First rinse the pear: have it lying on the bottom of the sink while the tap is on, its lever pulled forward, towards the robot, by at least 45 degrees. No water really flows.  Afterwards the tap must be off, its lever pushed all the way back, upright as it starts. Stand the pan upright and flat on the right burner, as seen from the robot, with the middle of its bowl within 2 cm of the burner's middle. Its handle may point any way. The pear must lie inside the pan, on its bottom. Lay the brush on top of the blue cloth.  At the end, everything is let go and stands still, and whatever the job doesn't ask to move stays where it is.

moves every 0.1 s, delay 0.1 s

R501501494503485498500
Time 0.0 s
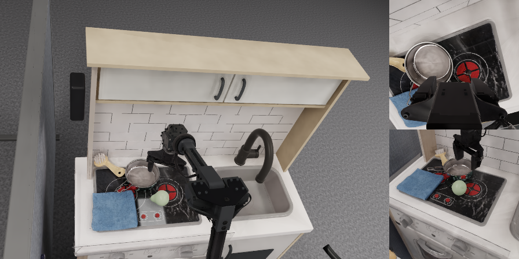C545 R523703394498600503401497514056

R502502491506470497500
R503501488506466497500
R501499488507466497500
R500499489507466496500
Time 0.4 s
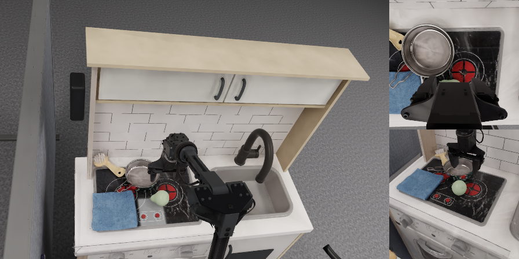C545 R525705389499600509405502468056

R500500488507465496500
R500500489507467497500
R500499489507470497500
R499498493505478498500
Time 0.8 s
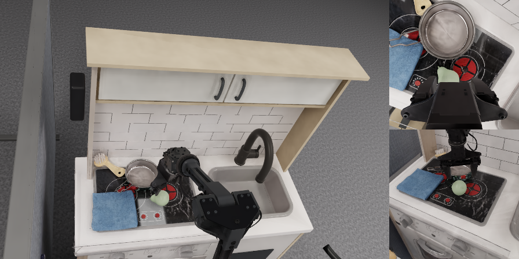C545 R526707384498598517433511427056

R498498496503485499500
R498498500503492500500
R498499501
R497499502
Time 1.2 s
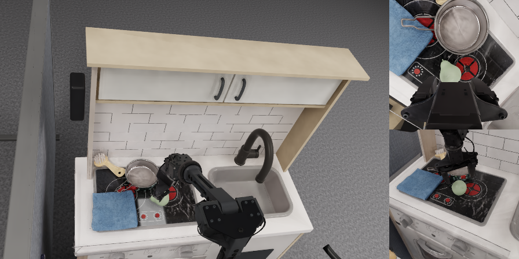C545 R527707382497598519443514419056

R497498503
R497498503
R497498502
R498498502
R499499502
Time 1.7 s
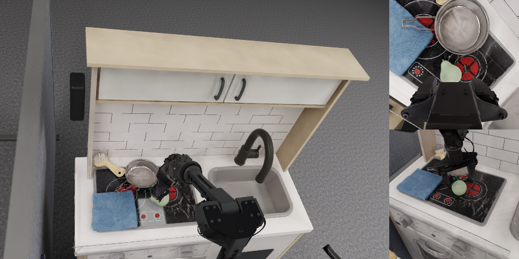C545 R526707382497598519443514419056

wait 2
R499517500
R499534500
R500533497
R502529494495500499500
R501518497
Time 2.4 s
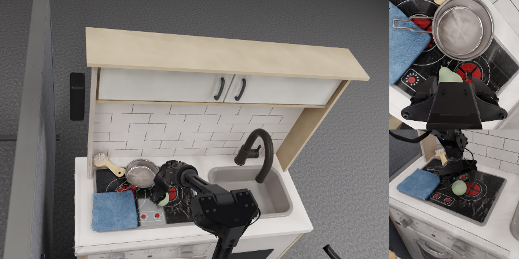C545 R526715384495597523444516419056

R501513498
R501509498499500500494
R501506497499500500494
R501504497498500499488
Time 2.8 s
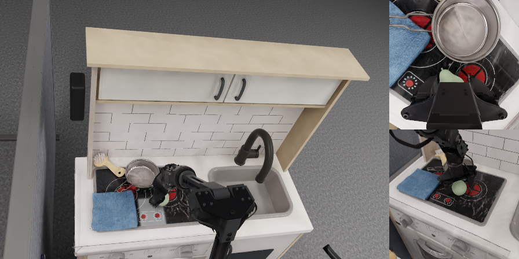C545 R525717384495597522444516419051

R501504498498500499488
R501503498498500500488
R501503498499500500488
R501503499499501500488
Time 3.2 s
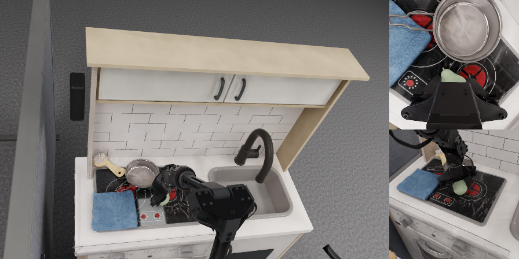C545 R525718384495597522444516418039

R501502499499501499488
R501502499499500499494
R501502499499500500494
R500501499500500500494
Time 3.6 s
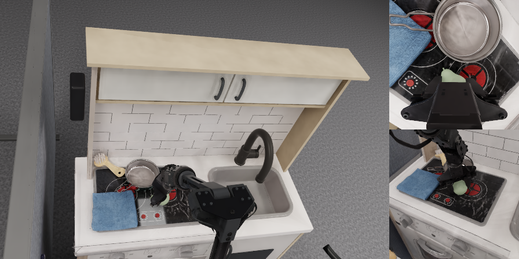C545 R525718384495597522444516418038

R500501500500500500504
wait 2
R500480502
R500458504
R515454506503514502500
R531456511508528503500
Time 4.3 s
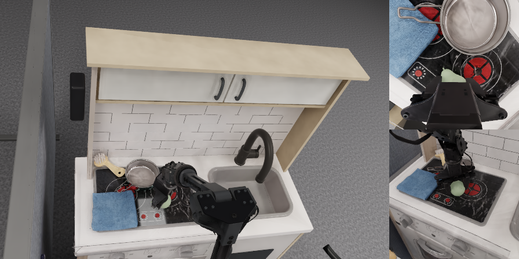C545 R526711381496599516440510421038

R541472509506533503500
R544484511505534503500
R544491511505534502500
R544492510505534502500
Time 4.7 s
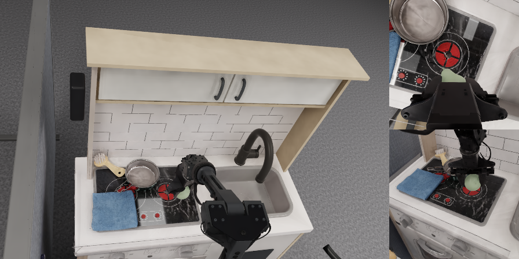C545 R541706384502598519410510458038

R544493510504534502500
R545493510504534502500
R545495509504534502500
R546497508503534502500
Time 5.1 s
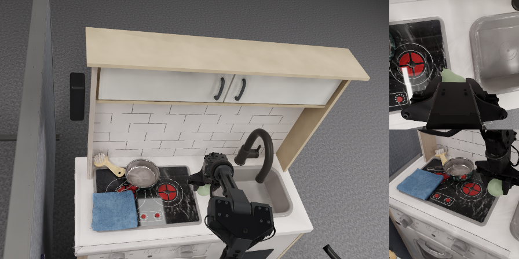C545 R556704387508597522400507505038

R544498508503534502500
R544499507503534502500
R539514511502521501500
R536528515501510500500
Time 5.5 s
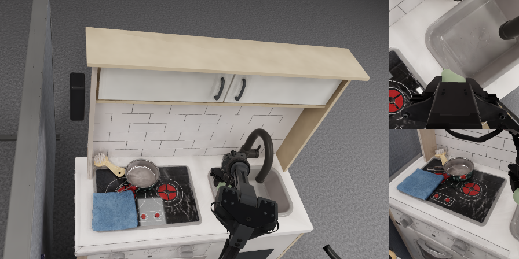C545 R570707391513597519410504544038

R532540517500505500500
R529544517
R522546513
R516545511
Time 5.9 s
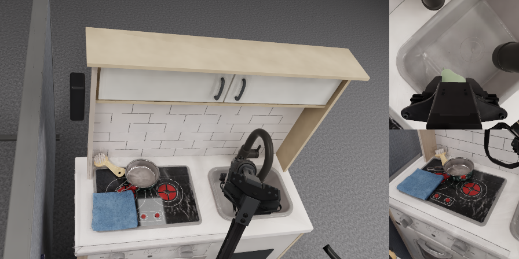C545 R579724398514597518413503549038

R510534507
R509523505
R508510506
R507505504
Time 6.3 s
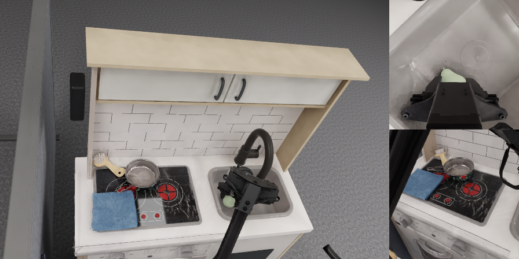C545 R581735400514597518413503548038

R505503502501501499518
R505502501501501500518
R504501499500500500511
R505496502
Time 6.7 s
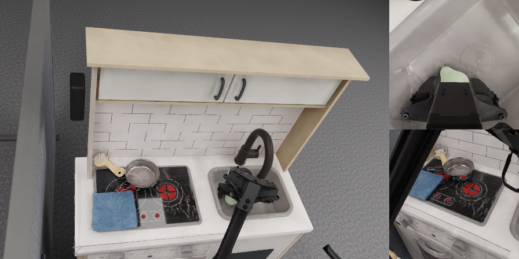C545 R582737400514598517412504548055

R505495503
R504494503
R503496502
R502497501
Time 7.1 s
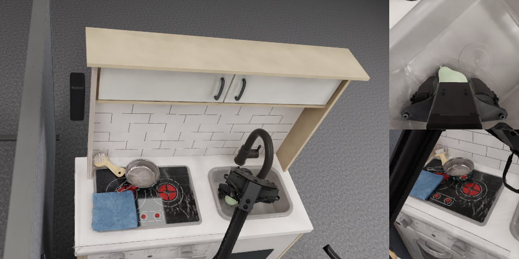C545 R582737400514598517413504549055

R502497501
R501499501
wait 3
R498480499
R496461497
R499464486506491496494
R501477475511482492494
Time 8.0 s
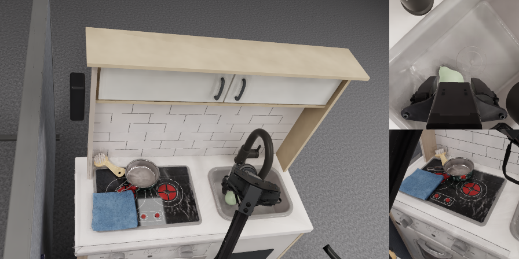C545 R582727400516596523409505542053

R507490474509481492491
R515492482509482492494
R527495493510486495500
R523498496506495498500
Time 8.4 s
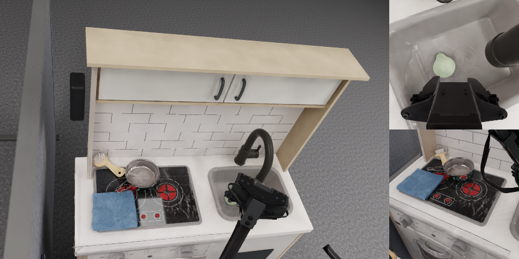C545 R586724393515590541401511512045

R529500499506498499500
R522500501505496499500
R534501504507500504500
R546500510510499508500
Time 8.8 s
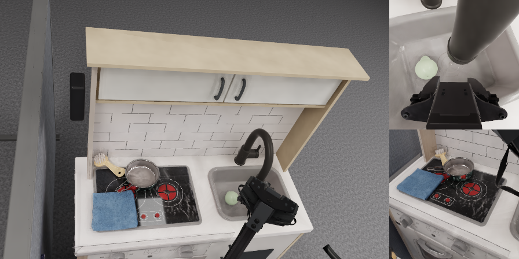C545 R598722395511585552401509506045

R542499514508506513500
R531500515503511518500
R514500520500511520500
R504500524499512521500
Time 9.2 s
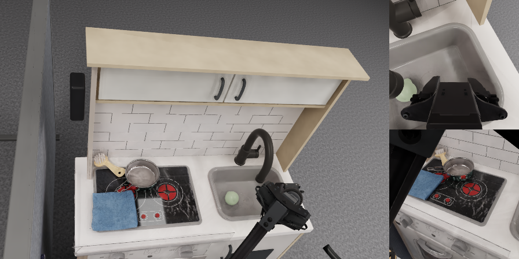C545 R609720403498582557404483522045

R498499525499512521500
R495498526499511521500
R492494524499511521500
R490493522498511521500
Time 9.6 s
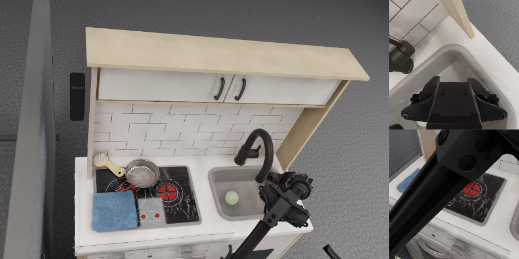C545 R610717411487580558418458539045

R487489520497513519500
R485487519496515517500
R482483516497514517500
R481481514497514517500
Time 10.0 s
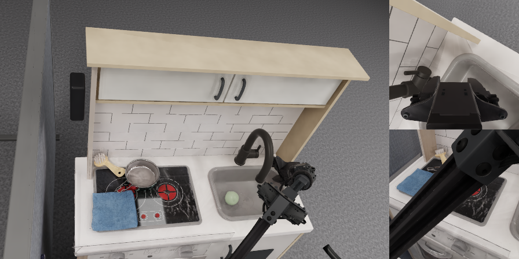C545 R606711418479578559449440561045

R481478513497515517500
R482476513497516516500
R478481525497515516500
R473488537497514516500
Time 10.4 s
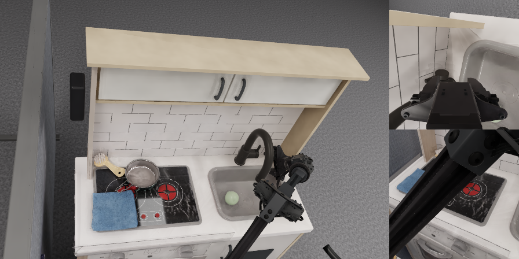C545 R602704423477575562480434573045

R476506528498505508500
R481527513498497502500
R492525500498498501500
R500518491
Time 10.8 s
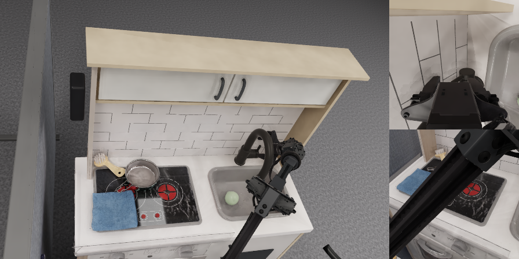C545 R597706430475574562487434574045

R502510486
R503505483
R504507483499500502494
R504508485499501502494
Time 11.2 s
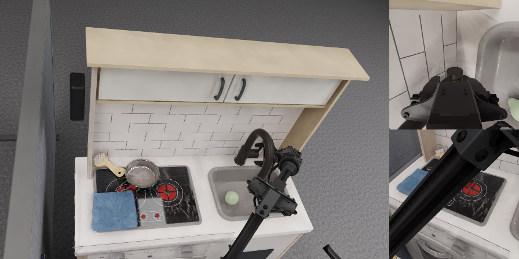C545 R597709426474574562486433573042

R503506491499501501488
R502504494498501501488
R501503497499501501488
R500502497499500501492
